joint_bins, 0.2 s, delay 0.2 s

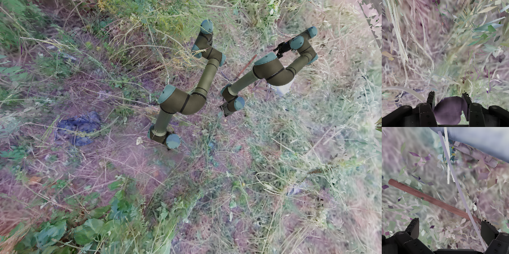R joints 9 -82 83 -90 -83 -123, 248 -859 315, 11 6 -99, -68 74 -3, 88. L joints 36 -62 65 -114 -105 34, 508 -240 313, 0 -42 -91, 100 0 0, 42. Camera 64 443 1243, -3 -26 -97, -48 -84 24

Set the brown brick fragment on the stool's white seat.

136 127 129 129 130 130 255 128 128 128 128 128 128 7
